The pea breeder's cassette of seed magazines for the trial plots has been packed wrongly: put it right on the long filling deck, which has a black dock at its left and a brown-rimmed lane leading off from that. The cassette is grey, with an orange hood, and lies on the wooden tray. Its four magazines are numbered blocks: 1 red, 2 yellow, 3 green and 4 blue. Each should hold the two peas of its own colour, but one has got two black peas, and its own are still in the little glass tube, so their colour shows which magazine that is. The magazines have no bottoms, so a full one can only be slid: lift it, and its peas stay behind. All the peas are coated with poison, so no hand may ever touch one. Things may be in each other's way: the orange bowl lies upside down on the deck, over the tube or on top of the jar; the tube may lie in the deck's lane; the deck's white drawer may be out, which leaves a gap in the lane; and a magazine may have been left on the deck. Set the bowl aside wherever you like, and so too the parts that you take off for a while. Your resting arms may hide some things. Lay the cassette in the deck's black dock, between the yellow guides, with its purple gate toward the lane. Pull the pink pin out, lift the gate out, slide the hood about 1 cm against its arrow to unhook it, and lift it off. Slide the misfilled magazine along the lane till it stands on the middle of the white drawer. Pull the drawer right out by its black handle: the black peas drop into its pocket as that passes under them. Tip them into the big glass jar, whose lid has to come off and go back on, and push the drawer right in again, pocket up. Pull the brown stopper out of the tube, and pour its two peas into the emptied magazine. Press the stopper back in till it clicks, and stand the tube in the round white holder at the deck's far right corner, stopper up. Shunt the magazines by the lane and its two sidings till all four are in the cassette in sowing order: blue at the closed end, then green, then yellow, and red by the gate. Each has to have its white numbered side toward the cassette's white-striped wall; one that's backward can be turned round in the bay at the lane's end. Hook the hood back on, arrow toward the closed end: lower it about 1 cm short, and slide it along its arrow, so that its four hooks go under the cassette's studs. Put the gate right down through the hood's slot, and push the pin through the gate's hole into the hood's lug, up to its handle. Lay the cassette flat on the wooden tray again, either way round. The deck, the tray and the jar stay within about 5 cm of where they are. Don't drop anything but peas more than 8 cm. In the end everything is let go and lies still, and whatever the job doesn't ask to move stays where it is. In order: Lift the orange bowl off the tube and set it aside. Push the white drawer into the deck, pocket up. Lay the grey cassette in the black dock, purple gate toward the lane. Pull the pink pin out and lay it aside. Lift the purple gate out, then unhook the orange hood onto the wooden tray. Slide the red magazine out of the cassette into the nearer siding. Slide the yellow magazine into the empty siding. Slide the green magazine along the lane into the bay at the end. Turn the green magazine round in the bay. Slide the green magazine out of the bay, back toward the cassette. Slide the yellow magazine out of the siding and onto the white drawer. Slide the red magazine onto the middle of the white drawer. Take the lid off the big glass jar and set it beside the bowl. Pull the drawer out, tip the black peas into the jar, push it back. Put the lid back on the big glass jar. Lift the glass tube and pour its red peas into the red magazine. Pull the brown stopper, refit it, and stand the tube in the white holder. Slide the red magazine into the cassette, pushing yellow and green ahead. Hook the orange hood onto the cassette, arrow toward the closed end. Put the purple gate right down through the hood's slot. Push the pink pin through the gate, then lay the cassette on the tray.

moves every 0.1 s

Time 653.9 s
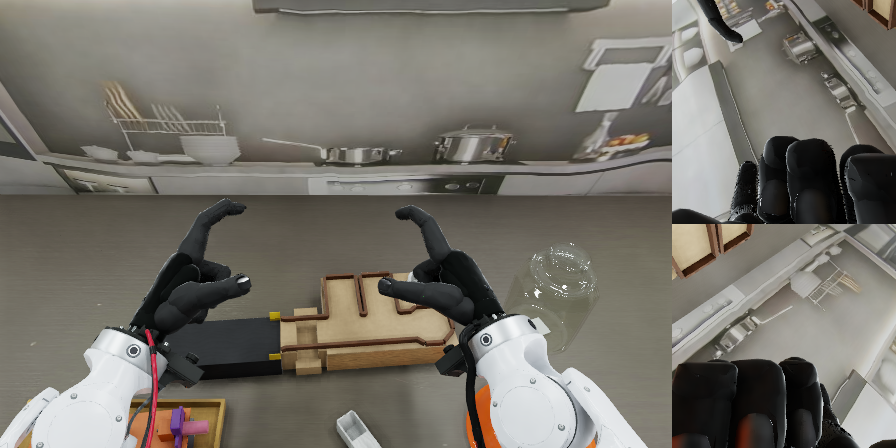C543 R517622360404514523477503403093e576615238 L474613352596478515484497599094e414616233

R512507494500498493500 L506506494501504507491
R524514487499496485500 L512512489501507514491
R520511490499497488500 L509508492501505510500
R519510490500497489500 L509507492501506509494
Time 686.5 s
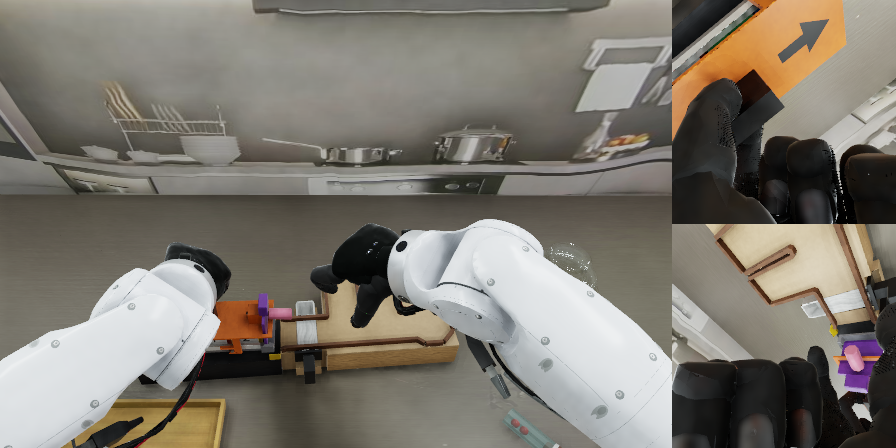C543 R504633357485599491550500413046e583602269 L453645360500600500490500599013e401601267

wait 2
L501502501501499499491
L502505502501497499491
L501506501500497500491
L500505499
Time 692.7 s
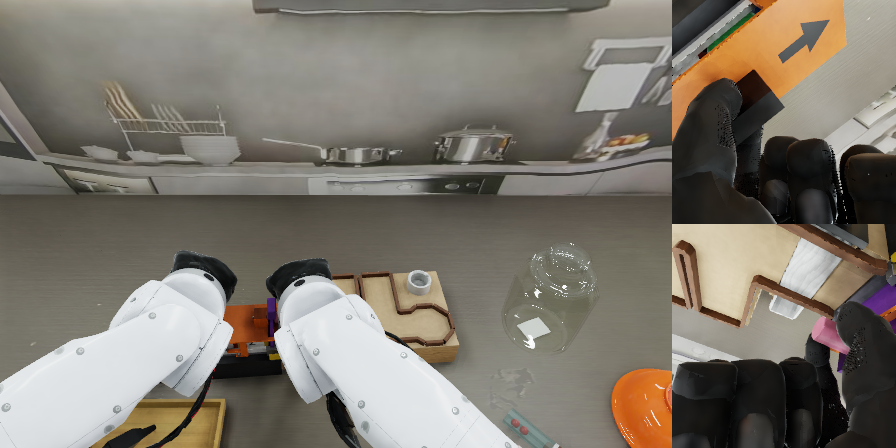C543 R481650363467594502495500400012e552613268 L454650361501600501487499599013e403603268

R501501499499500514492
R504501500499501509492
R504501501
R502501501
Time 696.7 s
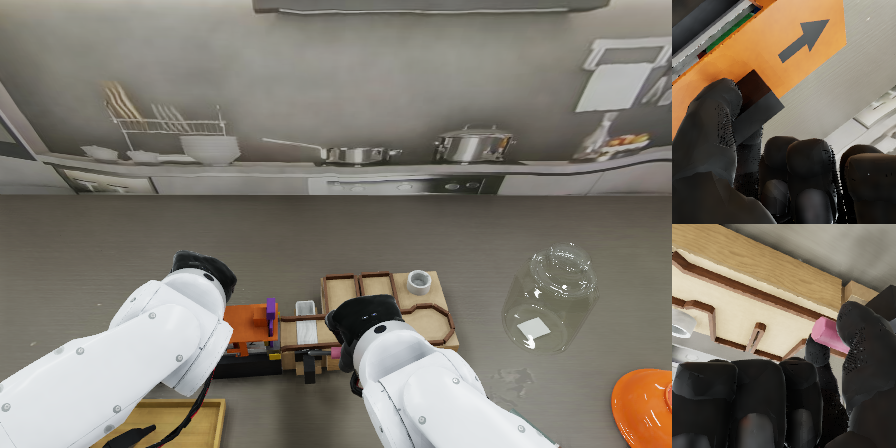C543 R502651347466594502494500400012e573615251 L454650361501600501487499599013e403603268

R504511480499499498493
R508518477500499497493
R511525472499499497493
R505516481
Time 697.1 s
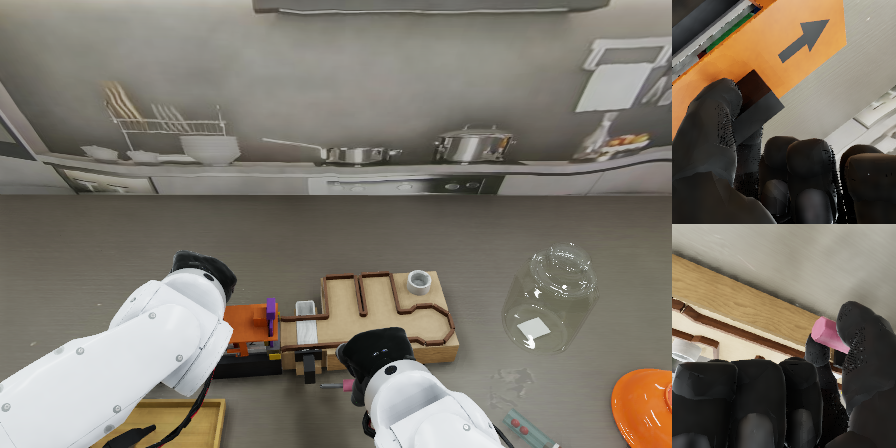C543 R506658339470595502494500400012e577614244 L454650361501600501487499599013e403603268

R503514485500499499493
R503515486501499499493
R504519483499500498493
R504515486
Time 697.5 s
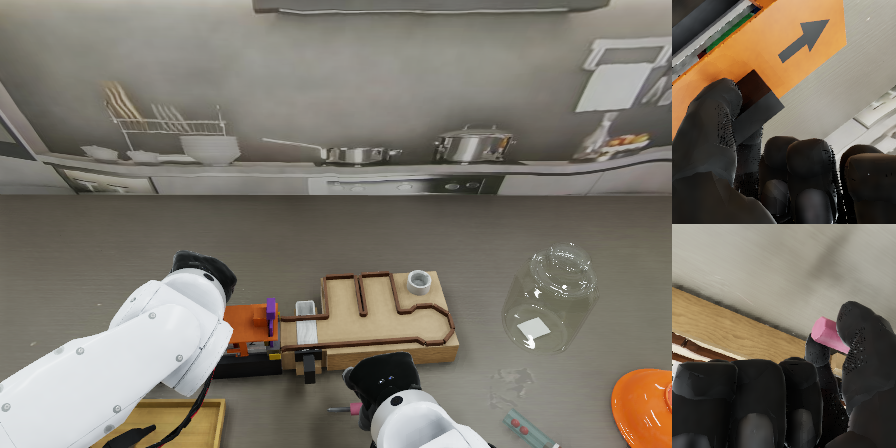C543 R509663335472596502494501400012e579614240 L454650361501600501487499599013e403603268

R502511489
R500506493
R498506496500499499493
R498507498
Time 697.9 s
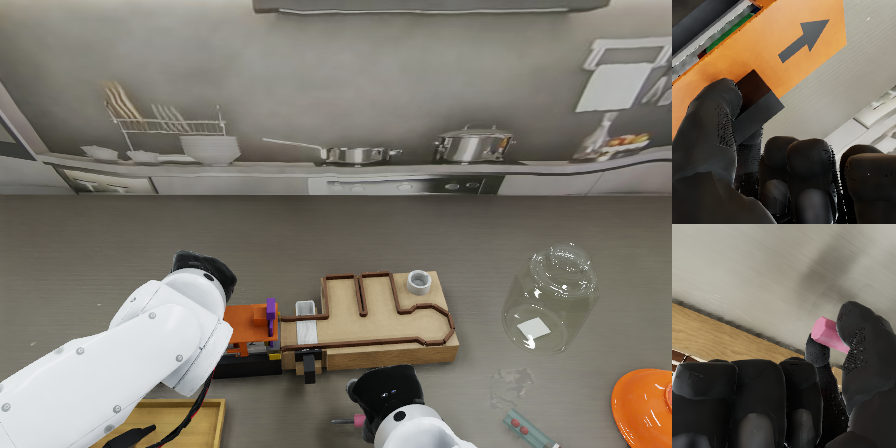C543 R510667333473596502494501400012e579614239 L454650361501600501487499599013e403603268

R497508498
R497506498
R496506497
R496507497
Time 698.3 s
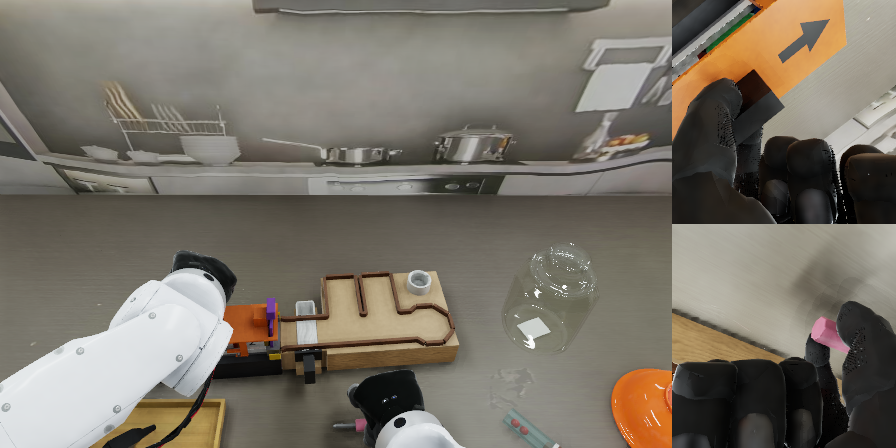C543 R510670332474596503495501400012e579614238 L454650361501600501487499599013e403603268

R496505497
R496502497
R496500498
R496499499
R496499499
R496499499
R496499499
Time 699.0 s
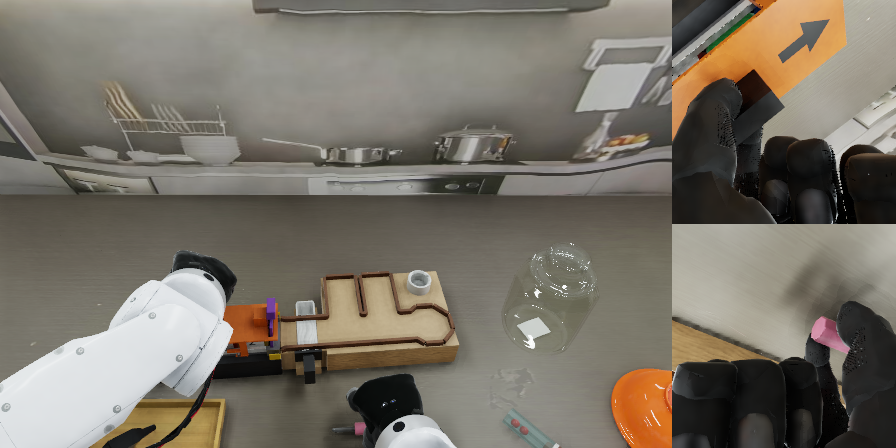C543 R510671332473596502495501400012e579614238 L454650361501600501487499599013e403603268

R497499499
R498499499
R498499499
R497499500
R497499500
R498499500
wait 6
R499499499500500500514
R499498499500500500508
R500498500500500500518
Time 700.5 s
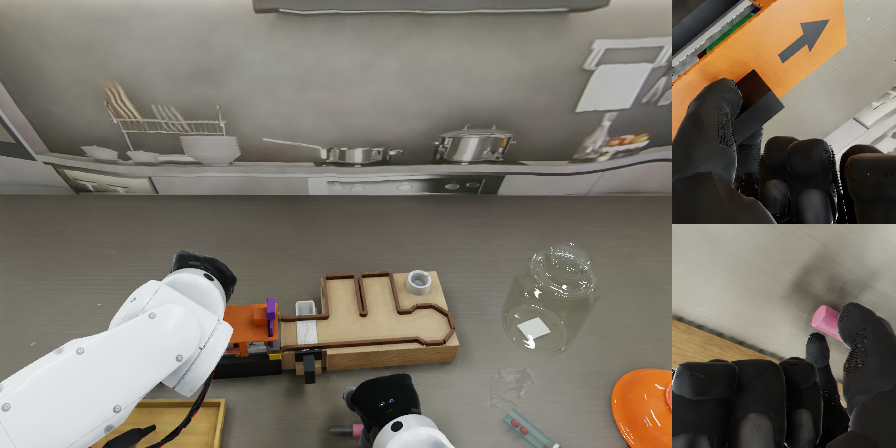C543 R509670332473596502495501400018e579614238 L454650361501600501487499599013e403603268

R501498500500500500515
R497478503500500504508
R494459507500499507500
R489458515501498512500
